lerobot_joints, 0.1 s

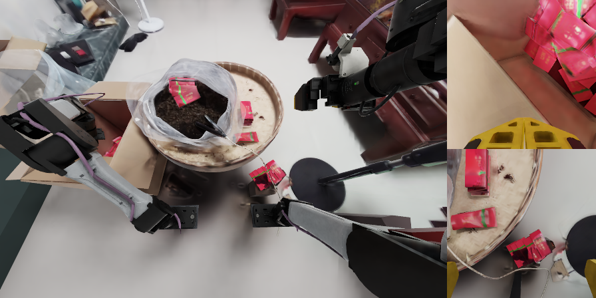R joints -12 78 97 -83 -7 -11, 279 -248 728, 45 2 -89, 3 -100 -1, 94. L joints 43 137 105 -44 -33 20, 305 620 441, -22 53 -82, 40 -72 -57, 0. Camera 33 12 990, 41 -2 -91, -2 -100 1
{"right_j1.pos": -11.8, "right_j2.pos": 77.7, "right_j3.pos": 96.9, "right_j4.pos": -82.8, "right_j5.pos": -6.6, "right_j6.pos": -11.5, "right_grip.pos": 100, "left_j1.pos": 43.3, "left_j2.pos": 136.7, "left_j3.pos": 104.7, "left_j4.pos": -43.9, "left_j5.pos": -32.8, "left_j6.pos": 19.6, "left_grip.pos": 0}

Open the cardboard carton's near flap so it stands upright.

{"right_j1.pos": -11.8, "right_j2.pos": 77.7, "right_j3.pos": 96.9, "right_j4.pos": -82.8, "right_j5.pos": -6.6, "right_j6.pos": -11.5, "right_grip.pos": 100, "left_j1.pos": 41.4, "left_j2.pos": 146.2, "left_j3.pos": 110.3, "left_j4.pos": -44.1, "left_j5.pos": -44.5, "left_j6.pos": 25.2, "left_grip.pos": 0}
